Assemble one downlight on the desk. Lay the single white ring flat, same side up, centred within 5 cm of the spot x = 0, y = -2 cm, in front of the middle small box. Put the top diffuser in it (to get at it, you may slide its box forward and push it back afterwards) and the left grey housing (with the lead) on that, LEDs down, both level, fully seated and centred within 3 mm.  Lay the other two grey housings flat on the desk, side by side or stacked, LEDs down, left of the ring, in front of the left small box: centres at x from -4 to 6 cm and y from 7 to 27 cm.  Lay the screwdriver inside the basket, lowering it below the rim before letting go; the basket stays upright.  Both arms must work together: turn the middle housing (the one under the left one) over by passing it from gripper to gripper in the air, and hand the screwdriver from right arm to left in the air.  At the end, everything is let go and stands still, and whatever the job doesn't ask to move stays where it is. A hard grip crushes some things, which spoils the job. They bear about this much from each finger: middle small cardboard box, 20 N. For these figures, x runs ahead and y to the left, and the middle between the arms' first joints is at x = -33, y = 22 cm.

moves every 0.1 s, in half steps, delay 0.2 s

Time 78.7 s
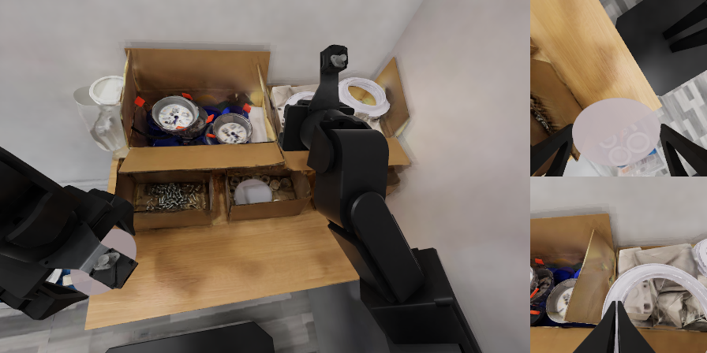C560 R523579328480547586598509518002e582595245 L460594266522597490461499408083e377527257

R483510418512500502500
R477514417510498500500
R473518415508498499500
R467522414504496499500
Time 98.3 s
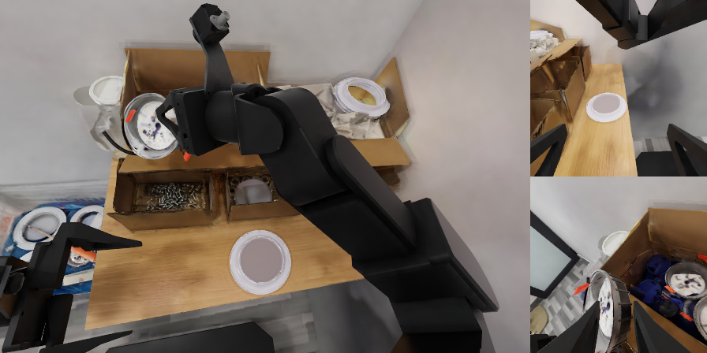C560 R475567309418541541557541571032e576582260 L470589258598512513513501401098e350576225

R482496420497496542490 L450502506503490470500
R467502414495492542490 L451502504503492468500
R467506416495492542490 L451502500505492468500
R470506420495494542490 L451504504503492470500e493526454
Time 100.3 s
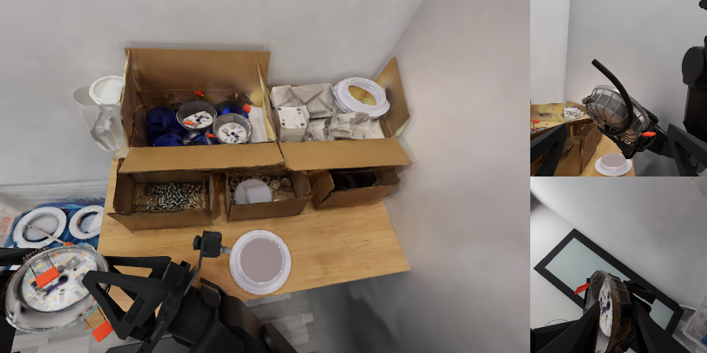C560 R460583263413466535492580559032e562627206 L446583255583447519523500403098e345586204

R494498489498500510490
R497496493501500508490
R498494498
R500492502
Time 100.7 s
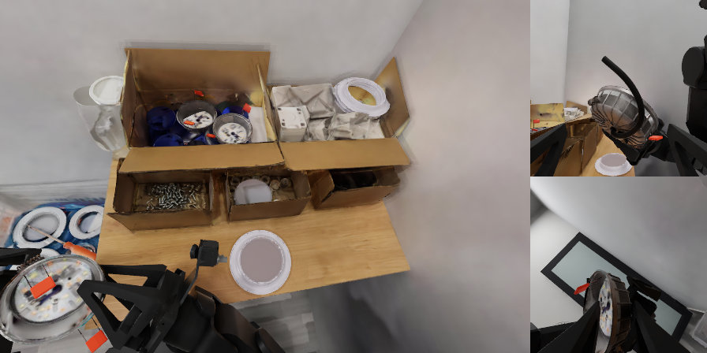C560 R459584261414462535488580558032e561628204 L446583255583447519523500403098e345586204

R500488500
R500488500
R500488502
R500488500
R502490500
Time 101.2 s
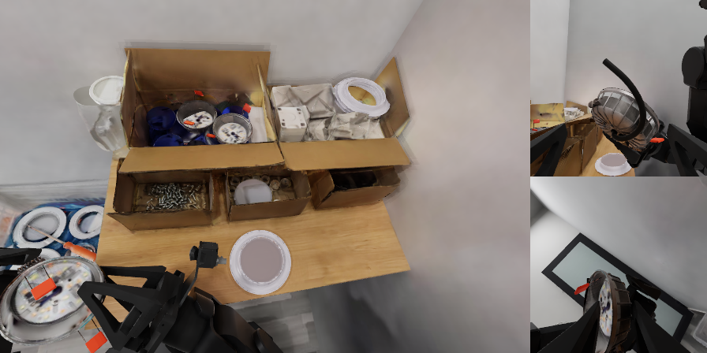C560 R459584261415462535488581558032e561628203 L446583255583447519523500403098e345586204

R502494500
R502496500
R502496500
R502496500
R500496500
R500496500
R500496500
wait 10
R502496500495496507490 L500494502502510486500
R502492500490494515490 L499486506502520474500
R501496504487492516490 L505486519502522472500
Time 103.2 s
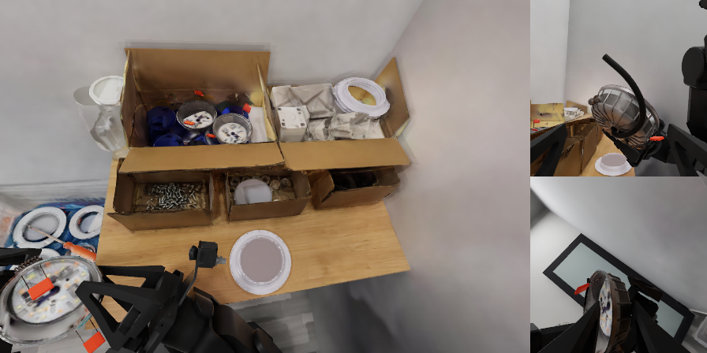C560 R459583261415460534485581557031e560629203 L445582254581444516519500402098e346587206

R499502506487492516490 L505482521507522471500
R498510510486494512490 L503480521508522473500
R498512512484492514490 L503482521506522473500
R499508508486492514490 L503480519507522471500
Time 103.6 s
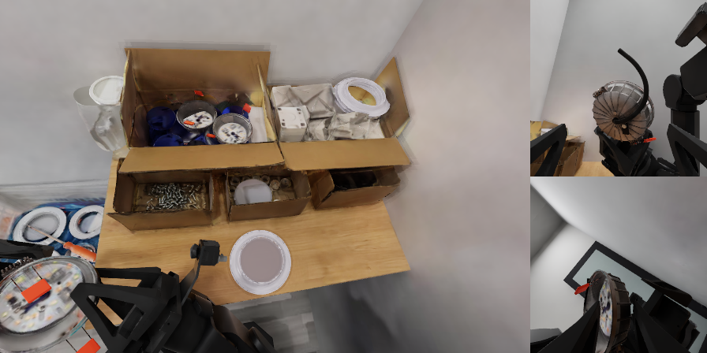C560 R460579260420451533471581550031e558630203 L445580255568427503502498400098e352593212

R496510510486492514490 L503478519507522471500
R495510507486492514490 L506482515506512485500
R495510505486492514490 L504486515505502497500e513510510
R495510505485490516490 L496486510e502506498
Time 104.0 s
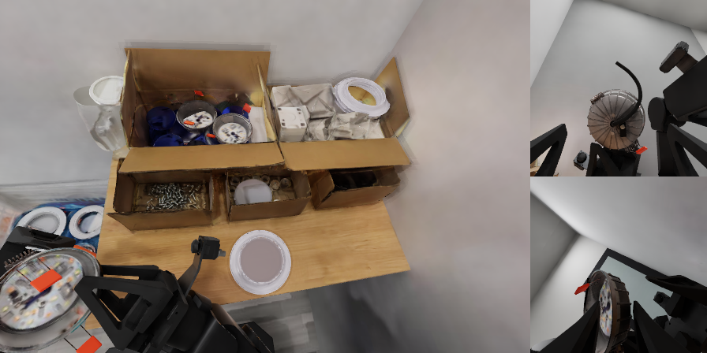C560 R461577261424443533458580542031e556631202 L446578257553416492487501401098e359597219

R495510505486490514490 L494488509
R491516505489496506490 L502496502
R493518505
R493518503
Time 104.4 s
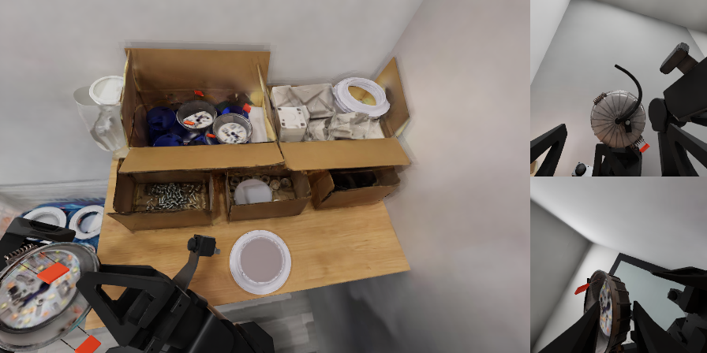C560 R461576261429437533447578534031e553632202 L445577258554417491488503401098e360598220

R493520503495498495490
R493520503495498495490
R496518501
R498516502
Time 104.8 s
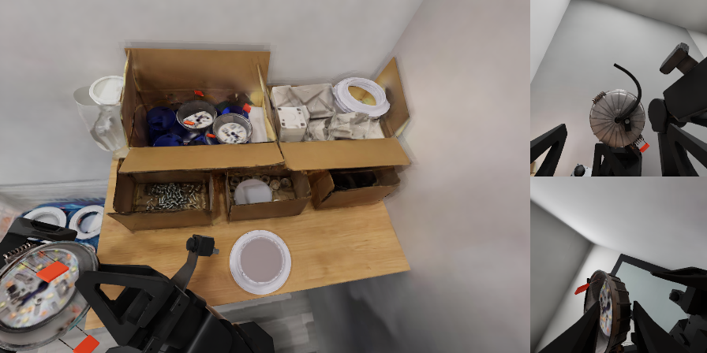C560 R461576261429438533447578533031e553632202 L446577258554416491488503401098e360598220

R498512502
R500508500
R500504500
hold
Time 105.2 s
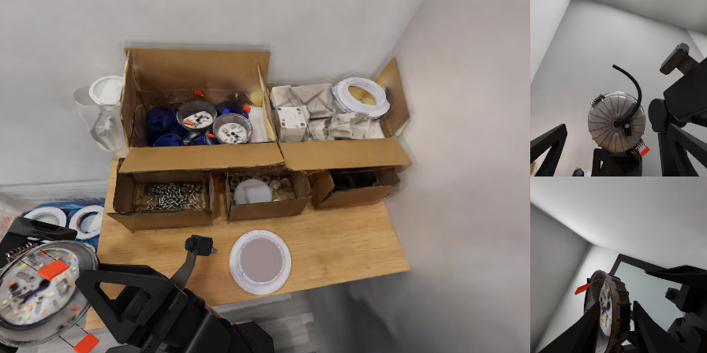C560 R460577262429438533447578533031e553632202 L445577258554416491488503401098e360598220

hold
L523484496
L548470491
L548470481
L532478479504506499500
L518490487
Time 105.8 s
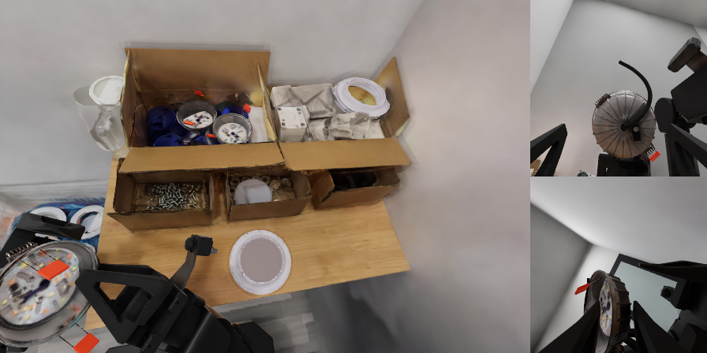C560 R461577262429438534447578533031e553632202 L451573259554416493490502401098e362599221

L516492490
L518490489
L520490487
L518492487502506500500
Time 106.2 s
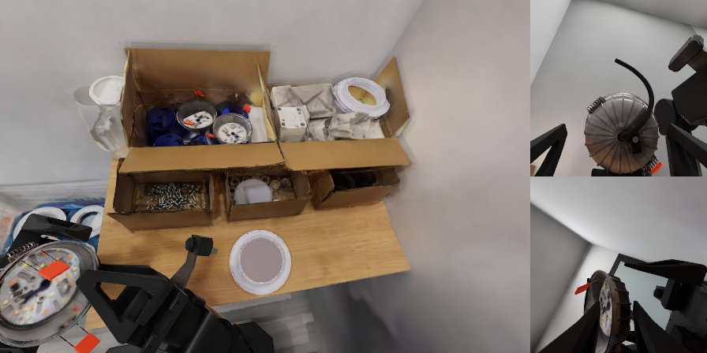C560 R461577262429438534447579533031e553632202 L454572258554416493491503400098e364600222

L512496488502506500500
L510498489
L510498489
L510498489
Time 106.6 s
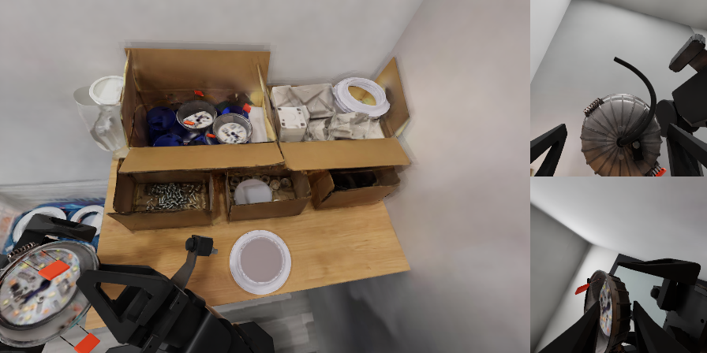C560 R461577262429438534447579533031e553632202 L455571258554416492490503400098e365601223

L508498489
L508500491
L505502495
L503502496
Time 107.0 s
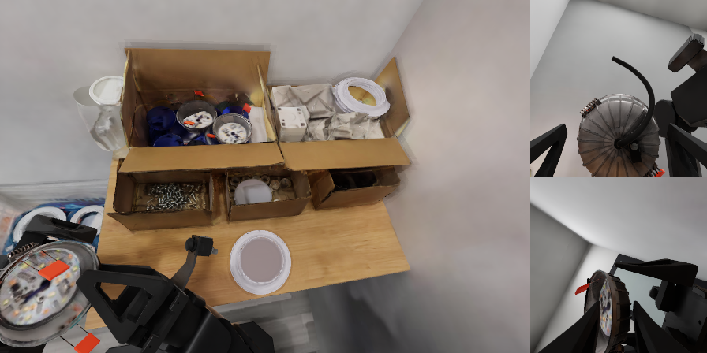C560 R461577262429438534447579533031e553632202 L455570257554416491489504401098e365601223

hold
hold
hold
hold
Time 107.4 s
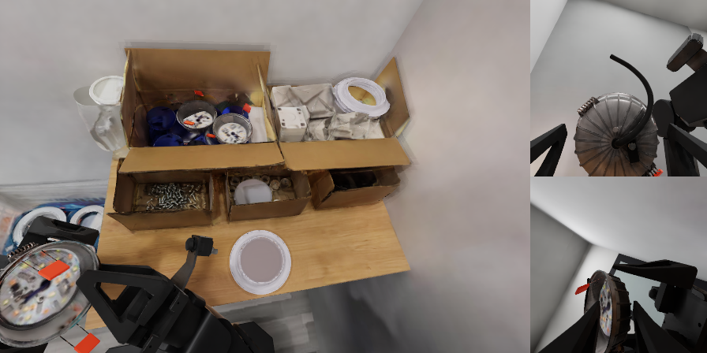C560 R461577262429438534447579533031e553632202 L456571257554416491488503401098e365600223

L500500500500500502460
L500500500500500502460
L500500500500500500460
L500500500500500500460
L500500500500500500460
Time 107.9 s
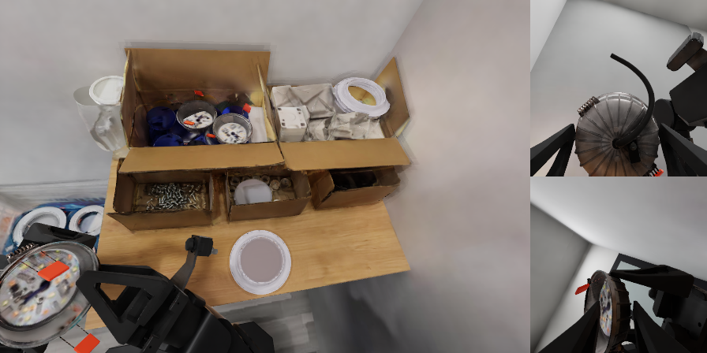C560 R461577262429438533447579533031e553632202 L456571257554416491488504401082e365600224

L500500500500500500460
R500500500502500500520
R500500500502500500520
R500502502500500500518
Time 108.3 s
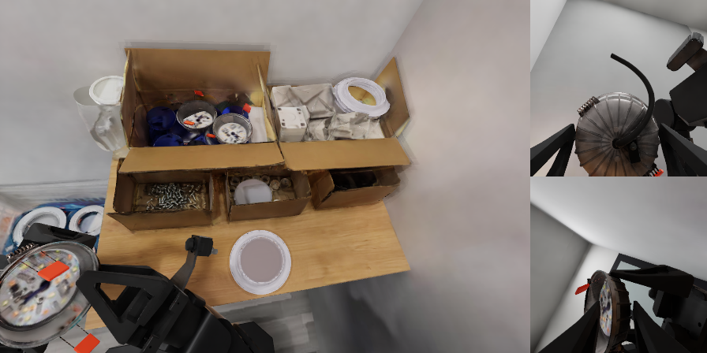C560 R461577262429438533447579533032e553632202 L456571257554416491488504401082e365600224

hold
hold
hold
hold
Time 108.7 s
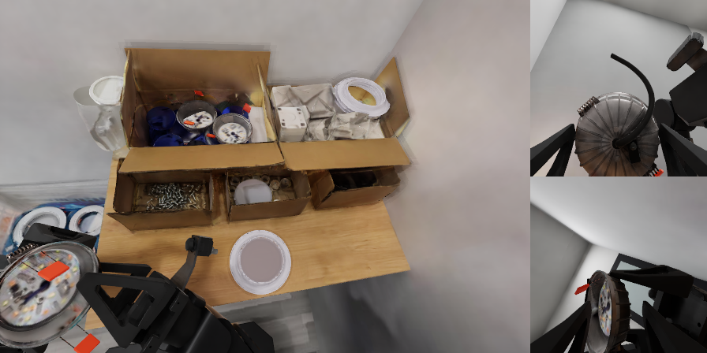C560 R461577262429438533447579533049e553632202 L456571257554416491488504401082e365600224

R515512492
R529524486
R534536487497502493500
R532532493498504489500
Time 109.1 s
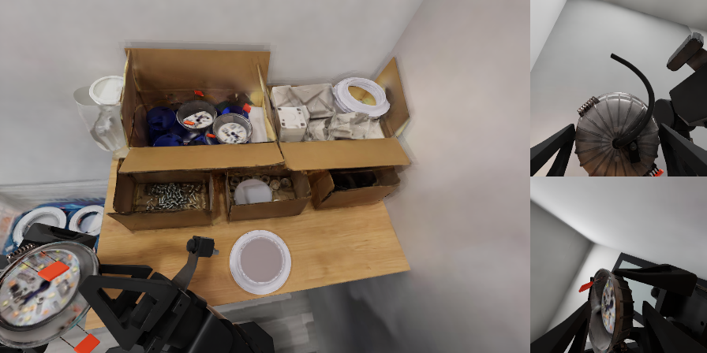C560 R463578260429437532446577533049e555631201 L456571257554416491488504401082e364600224

R527504498503506480500 L493514505497498516490
R518486501507506471500 L486528510497496532490
R511464496513504470500 L471534516496492538490
R499458496513504472500 L471534518496492540490
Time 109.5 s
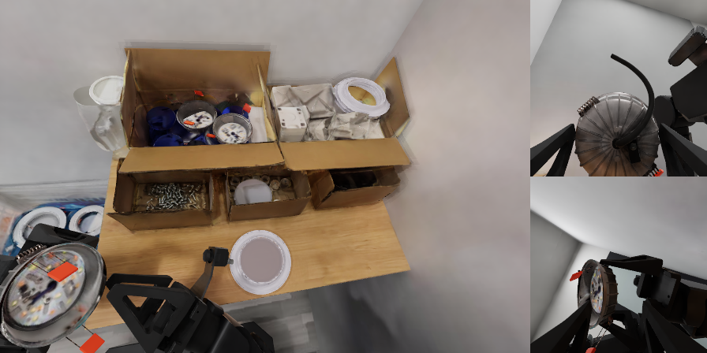C560 R466586260421450535460586531049e563628199 L456573257563423491488502401082e362597223

R484456499514504476500 L479530515495494534490
R480458497515502482500 L482524513496494528490
R480466497512500486500 L484520510497496522490
R485474494508500491500 L489514506498498514490
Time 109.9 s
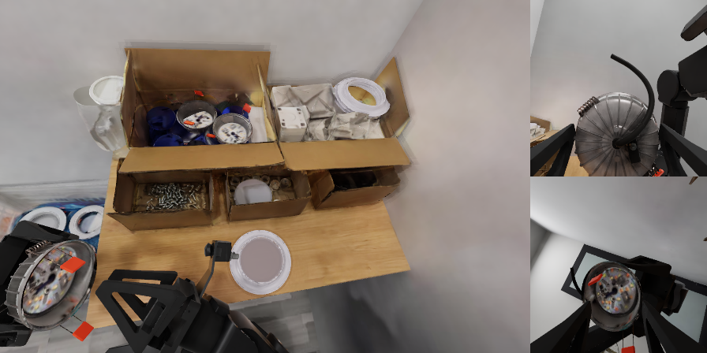C560 R463583261413467536479591535049e567625204 L452579260580440496493497400082e354589220

R489474492507500497500 L491510509498498512490
R489478492506500499500 L491512509496496512490
R485478494506500501500 L484512510498496514490e486486488
R485476495506500501500 L485514508497496516490
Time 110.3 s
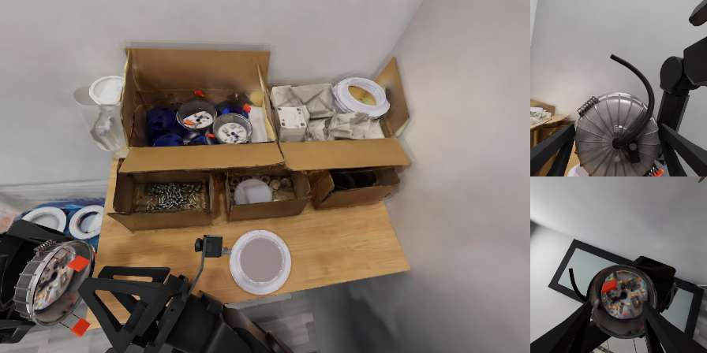C560 R461583261411473536486592536049e566625208 L451582260586449497494495400082e351585219

R483474493506500503500 L486510512498494512490
R487470494507500505500 L486504510499496508490
R491472492505500505500 L491500509
R495474495505500505500 L495500505
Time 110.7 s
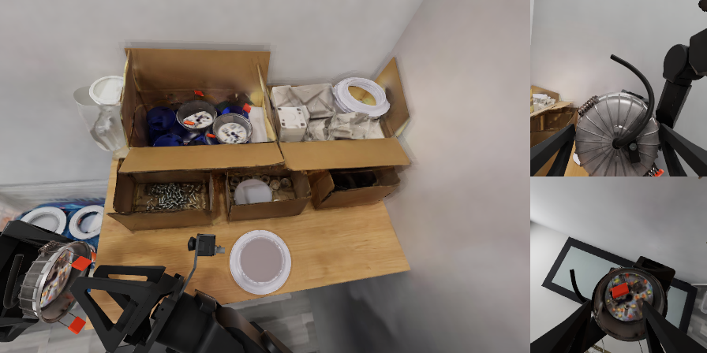C560 R459583261410474536488592537049e565625210 L449585261590457499496494400082e349583218

R497474493505500507500 L497500504
R497474493505500507500 L497500504
R497476493505500507500 L495500503
R497480495 L497502504
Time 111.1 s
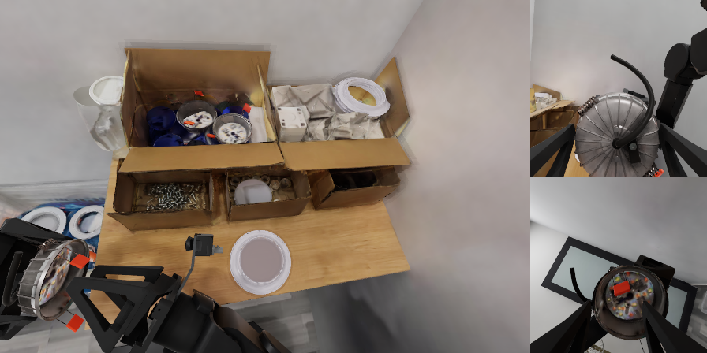C560 R458583261410474536489592537049e564626211 L449584261590457499496494400082e349582218

R498490498 L497500504
R500494498
hold
hold
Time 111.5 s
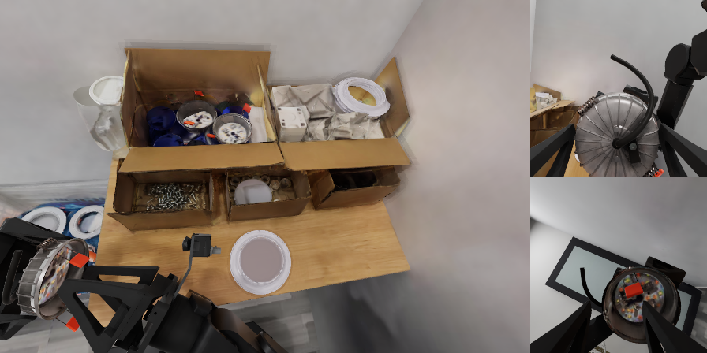C560 R458580261411472535487591539049e563626211 L449584261590457499496493400082e349582218

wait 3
R497498506
R494496509
R494494509500500498500
R496494510
R500490510
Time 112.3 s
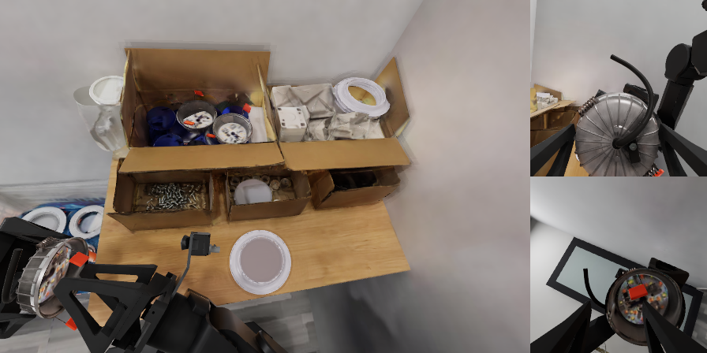C560 R457579262411472536487591539049e562627212 L449584262590457500497493400082e349582218

R501488508
R503488509
R504488511
R504486513
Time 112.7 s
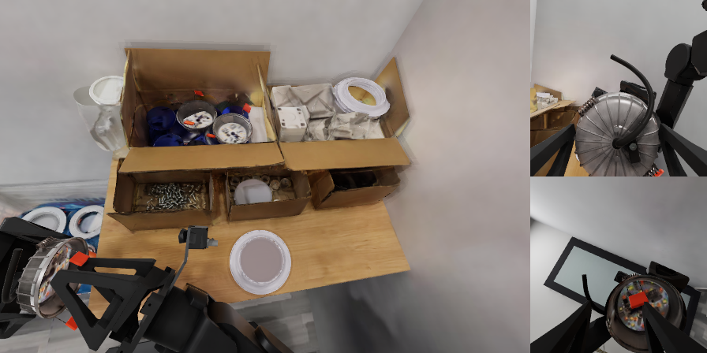C560 R457578263411473535487591539049e561626215 L449584262590457500497493400082e349582218

R506484515
R506484513
R506486511
R506486513
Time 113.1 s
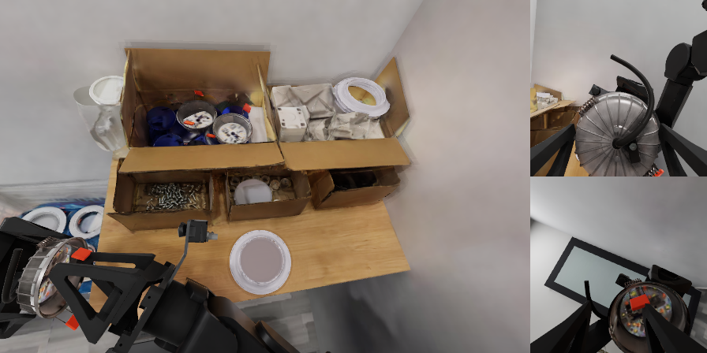C560 R457576264410473535487591539049e561626217 L449584262590457500497493400081e349582218

R506486513
R506486513
R506486513
R506484513
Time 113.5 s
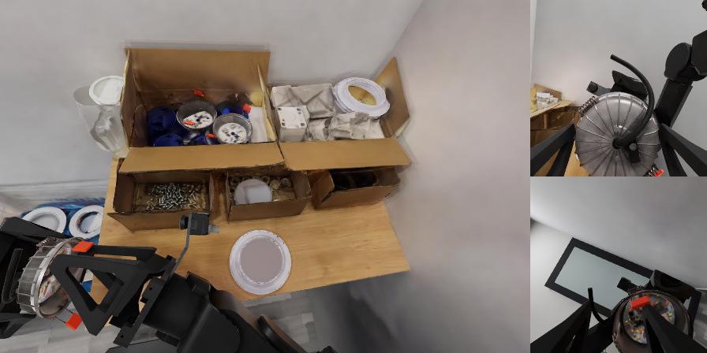C560 R457575266411473535488591539049e560626219 L449584262590457500497493400081e349582218

R506484513
R506484511
R506486513
R506486513
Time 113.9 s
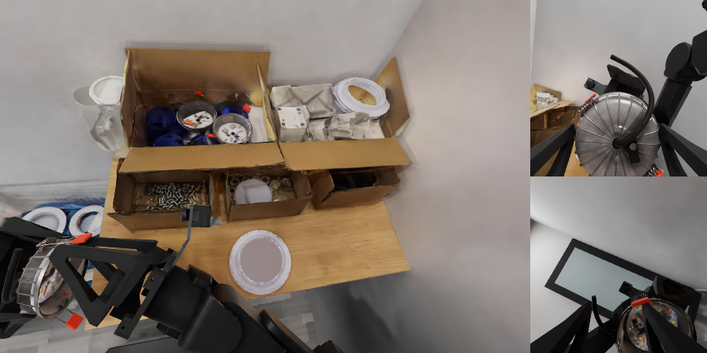C560 R458573268411473535487591539049e560625221 L449584262590457500497493400081e349582218

R506486513
R506488513
R508488513
R508486513
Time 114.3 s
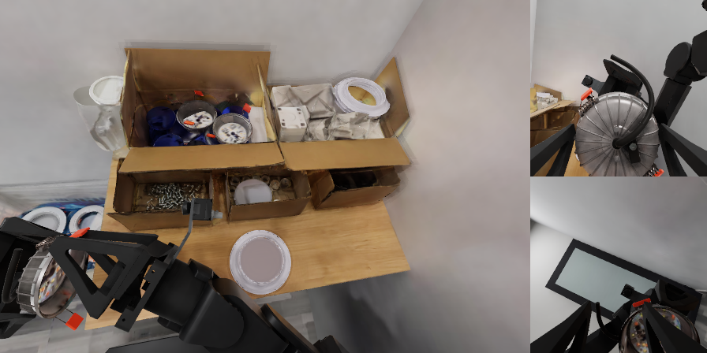C560 R458571269410473535487591539049e559625223 L449584262590457500497493400081e349582218

R508488513
R506488513
R506488513
R506488515
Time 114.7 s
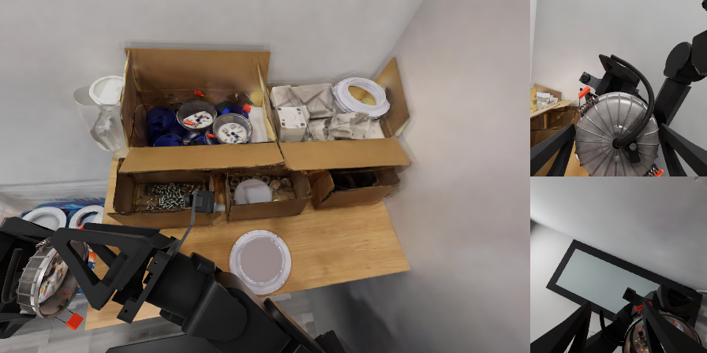C560 R459569271411472535487591539049e559624225 L449584262590457500497493400081e349582218

R506488515
R506488515
R506488515
R506490515
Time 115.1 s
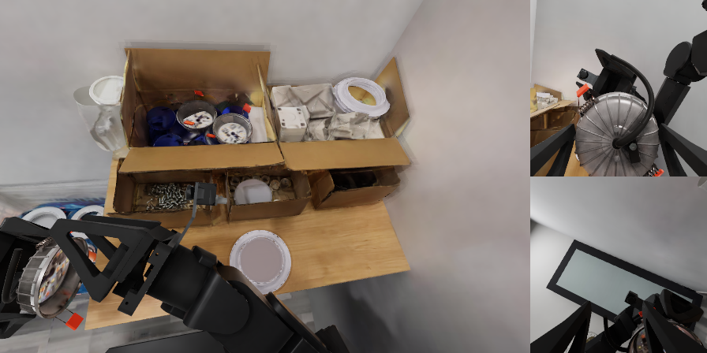C560 R459567272411472535487591539049e559624227 L449584262590457500497493400081e349582218

R506492511e506492511
R505498509e507494507
R503502509
R503506507
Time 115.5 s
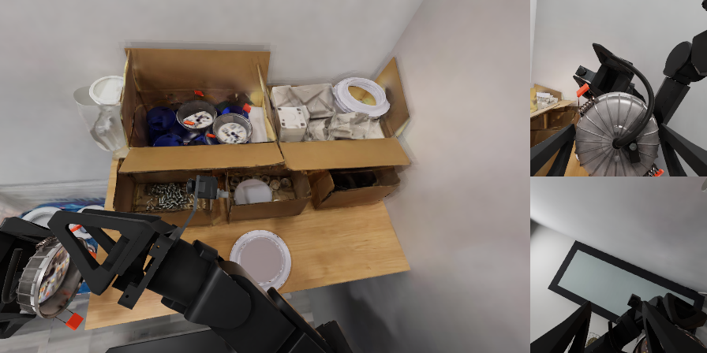C560 R459565273411471535486591539049e559623228 L449584262590457500497493400081e349582218

R505506509
R505506509
R503504507
R503504505
R503506505
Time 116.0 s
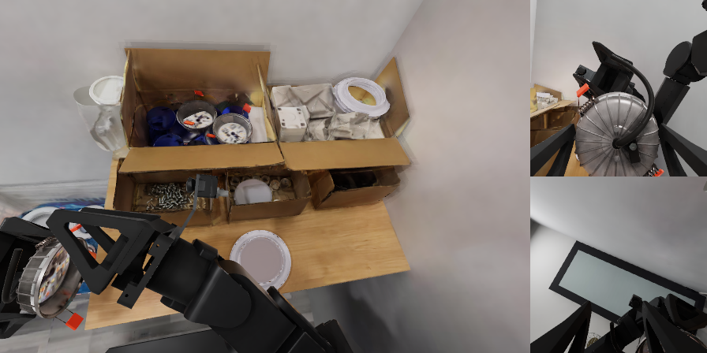C560 R459565273411471535486591539049e559623229 L449584262590457500497493400081e349582218

R503506505
R501506504
R502504502
R500502502
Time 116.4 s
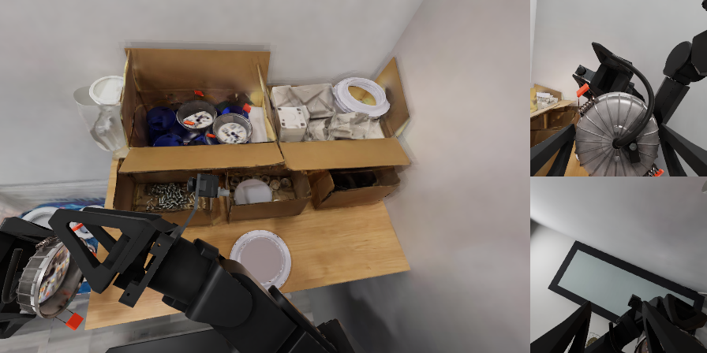C560 R459566274411472535486591539049e559623229 L449584262590457500497493400081e349582218

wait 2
R511502522500504486511
R522504542501510470511
R534490554510514463517
R531482546510512465512
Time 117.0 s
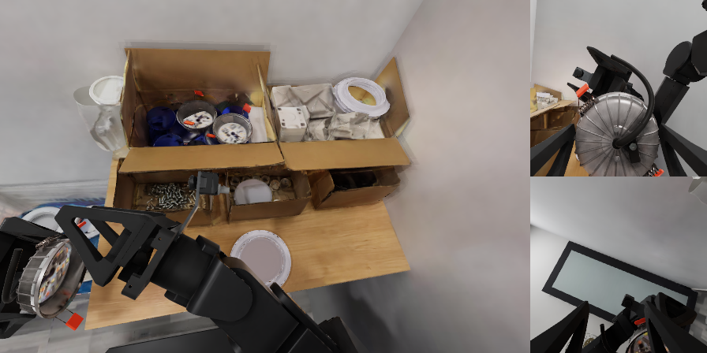C560 R461569279409483539499593536059e561619233 L449584262590457500497493400081e349582218

R526486539507510467517 L518510501499496516490
R525482536509508467511 L536518502499494532490
R522490538510506463514 L546512491499498534490
R518498541510504463510 L551506486499500532490
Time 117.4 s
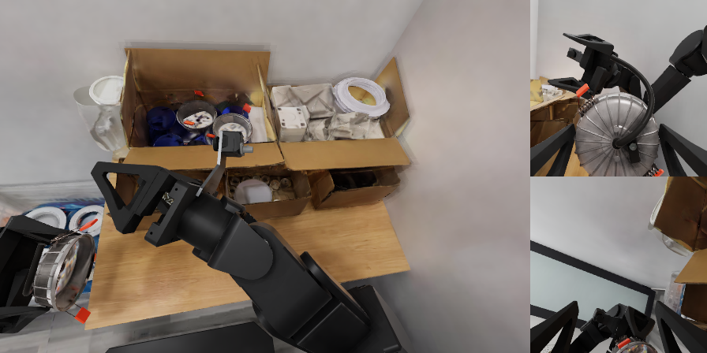C560 R468568290412506547526589538079e568607246 L452588264595470505502492400081e349581219

R516508549508504463512 L551510486499500532490
R517520557506504461507 L551510486499500532490
R517522559506502461508 L555508487497500532490
R515526559506500461505 L561506484499500530490
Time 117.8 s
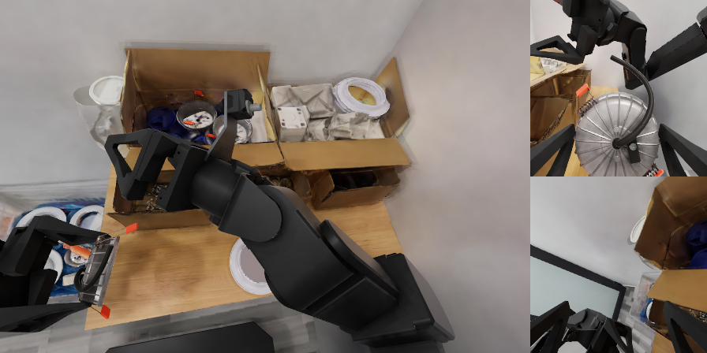C560 R471568299417525550548577542093e574592256 L459593265599498510510491401081e349577223

R514530563508496463505 L568504482499502530490e530508543
R512534563506494462500e503440529 L570506483497504530490
R516540567506494461500e498446528 L573504489497502530490
R508538566506490462500 L576504494497502530490
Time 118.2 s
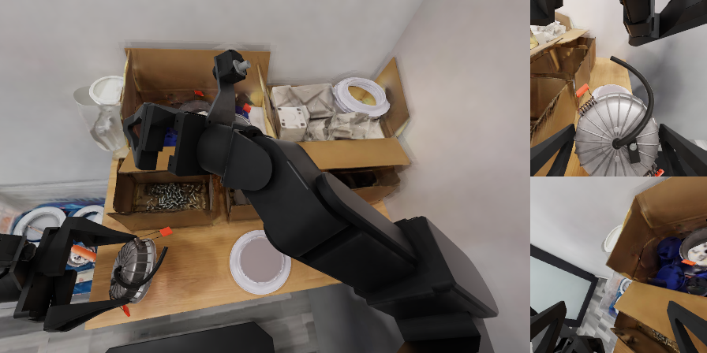C560 R475573310424543549565559548099e576578263 L469598266596525514516492402081e353575230

R512540567506492461500 L580508493497502530490
R515538569506494461500 L584512493497502532490
R509526544504498476500 L559502487497506516490
R506524541503496478500 L560500491498506514490e561512546
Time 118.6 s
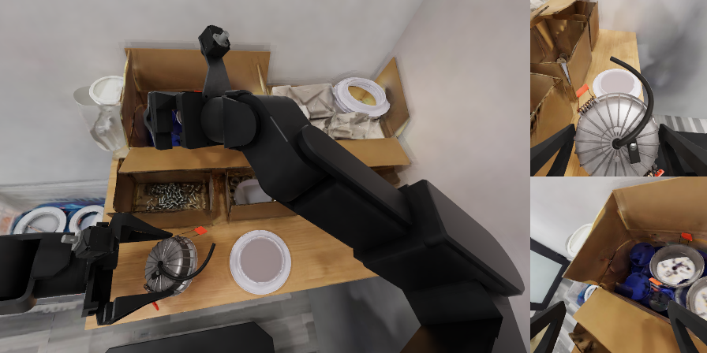C560 R476579322434559546573538557099e575568267 L481603269585550517523494403081e364576242

R500530540504488472500 L557520509496496528490e575512551
R499524542504494476500 L566504505499500516490
R495522544505494479500 L572500504501504516490
R484528536506488473500 L558520517498496528490
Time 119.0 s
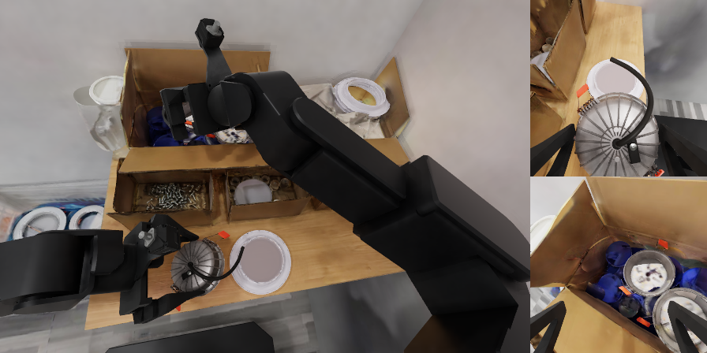C560 R481583331443568547577524559099e573561271 L493604268578561514522494403081e377577252

R484526534504492476500 L562516516499498520490
R486522538504490476500 L572510507499502520490
R489526543505488470500 L565522514498496528490
R490524539504492476500e458492524 L562516520498496522490
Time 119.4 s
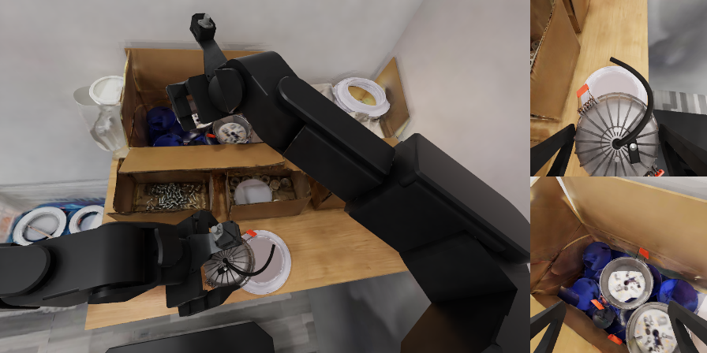C560 R481587338452575545575509565099e569557274 L502608270565574514525496403081e393574261

R485512518502496488500e471504514 L561514510499500518490
R482508501 L545522511497498518490e570498515
R480502497 L541524513497498518490e565500510
R479504495 L536514506498498510490
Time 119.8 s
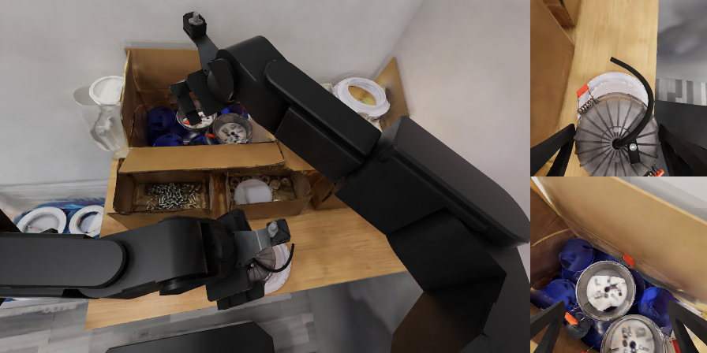C560 R482590343460579546574499567099e565555276 L511612274552584515529499404081e408572267

R479502495 L524518502
R479502495 L512522500
R481504493 L509524497
R492504497 L509522493
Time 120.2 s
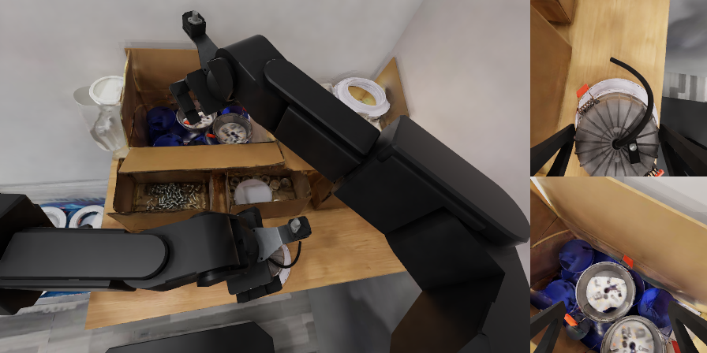C560 R480589343459579546574499568099e565555277 L515614276548586515530500405081e414571268

R498504498 L510524489498502502490
R500504498 L510526487
L512526488
L514522486
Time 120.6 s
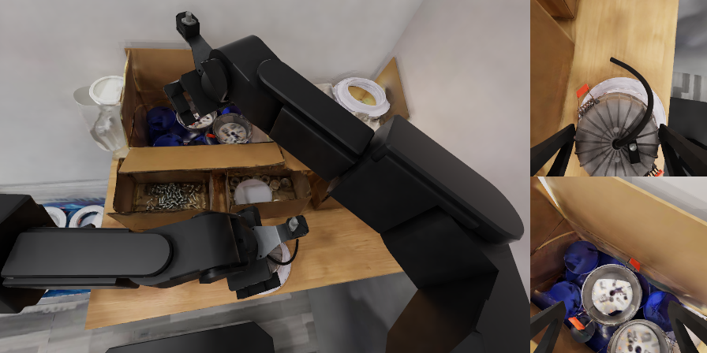C560 R480590343459579545573499568099e564556277 L515617277547587516530501405081e414572268

L512516486
L512510486
L512508486
L512508486
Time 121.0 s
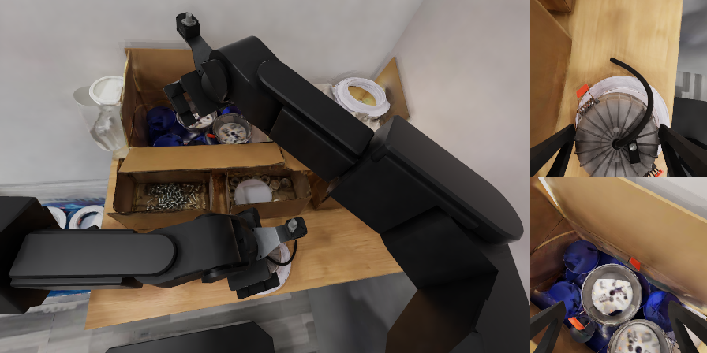C560 R480590343459579545573499568099e564556277 L515619277547587516530501405081e415573267

L512508488
L510506489
L505504495
hold
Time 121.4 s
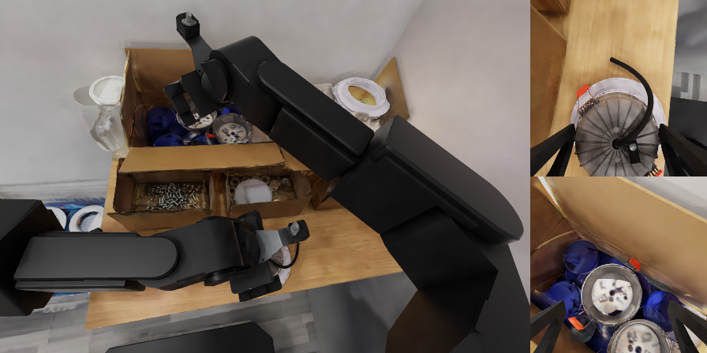C560 R480590343459579545573499568099e564556277 L516619275547587515529500404081e416573267

hold
hold
hold
hold
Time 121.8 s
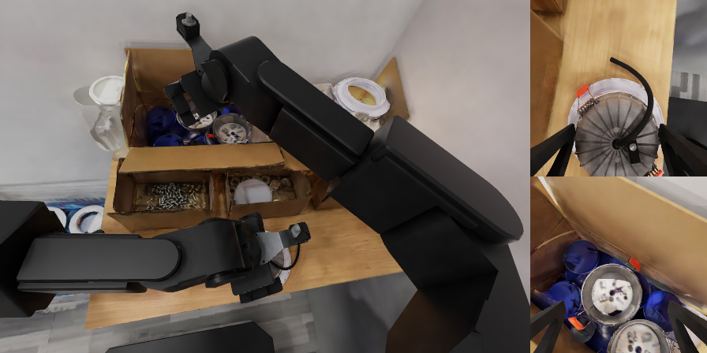C560 R480590343459579545573499568099e563556277 L517620275547587515529500404081e416574267

R487518506502496502500 L495508505
R476534510503492505500 L492516509
R480538509 L491518509
R487536508498498500500 L491516507
R491528509 L491514507
R491530509500498500500 L489514506
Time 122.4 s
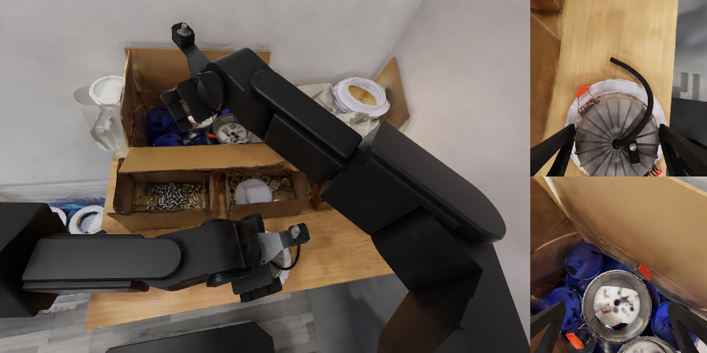C560 R476594344455577545570500571099e562559278 L517622275548587514528500404081e416575267

R491530503 L489512504
R498528502 L489510506
R498524502 L489510504
R498524500 L487510506
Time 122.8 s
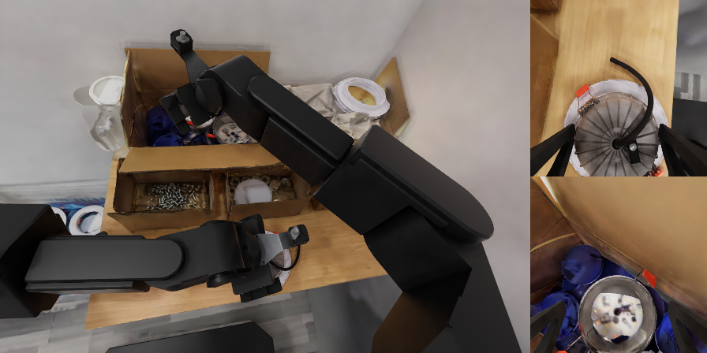C560 R475598345453576545570500572099e560561278 L517622275548586514528500404081e416575267

R498528500 L487510504
R498528500 L487510504
R498522500 L489508504
R498514500 L489508502
